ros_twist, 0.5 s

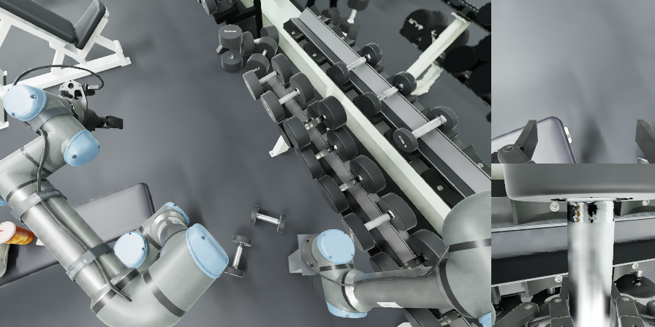R -147 -1046 956, -20 -20 -96, -90 -35 26, 33. L 372 418 921, 46 -1 -89, 3 -100 2, 87. Camera -123 -35 1574, 47 -1 -88, -2 -100 0

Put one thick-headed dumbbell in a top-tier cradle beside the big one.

right_twist: {linear: {x: -0.261, y: -0.112, z: -0.128}, angular: {x: -0.20, y: -0.02, z: 0.01}}
right_gripper: {position: 0.000}
left_twist: {linear: {x: 0.000, y: 0.000, z: 0.000}, angular: {x: 0.00, y: 0.00, z: 0.00}}
left_gripper: {position: 0.088}
